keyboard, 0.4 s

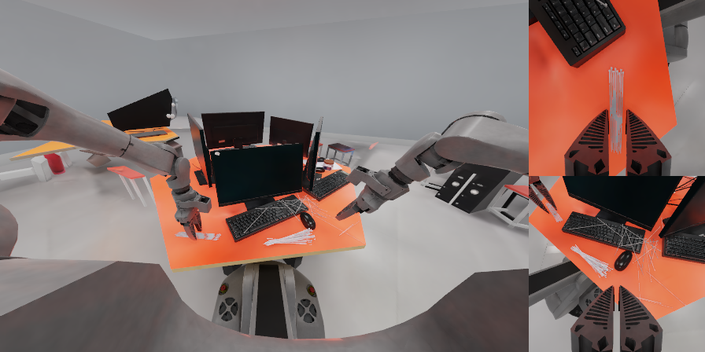R 305 428 425, -30 91 28, 68 0 73, 10. L -300 565 448, 0 100 -1, -8 -1 -100, 39. Base. Camera 587, 1 50 86, 100 -1 0

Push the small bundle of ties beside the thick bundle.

L> a2 f5 w3
